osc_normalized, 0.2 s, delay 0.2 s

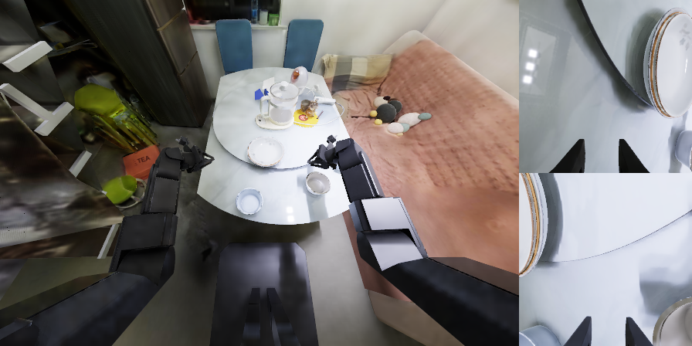R 579 -209 95, 25 49 -83, -23 -81 -54, 20. L 580 234 117, 47 -56 -68, 19 -69 70, 20. Base. Camera 218 25 636, 50 0 -87, -1 -100 0

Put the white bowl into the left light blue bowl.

[-0.109, -0.129, 0.003, -0.073, -0.011, 0.014, 0.60, 0.000, 0.000, 0.000, 0.000, 0.000, 0.000, 0.59, 0.000, 0.000, 0.000]
